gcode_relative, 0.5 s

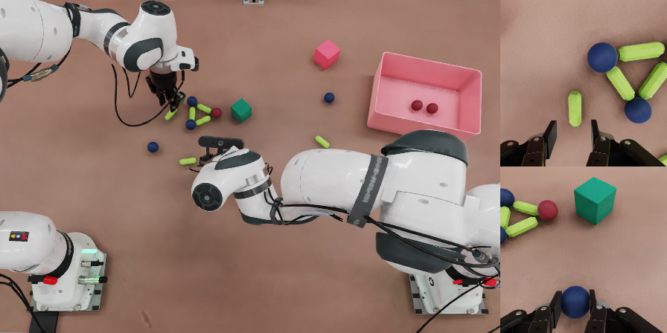R 316 92 28, 62 -6 -79, -9 -100 0, 35. L 480 284 60, -17 12 -98, -57 -82 0, 42. Camera -107 9 1032, 36 1 -93, 1 -100 0

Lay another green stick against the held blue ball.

T1 G91 G1 X-0.1 Y0.3 Z-6.0 A0.0 B0.0 C0.0 S0.0
T2 G91 G1 X0.2 Y0.2 Z-25.5 A0.0 B0.0 C0.0 S42.3
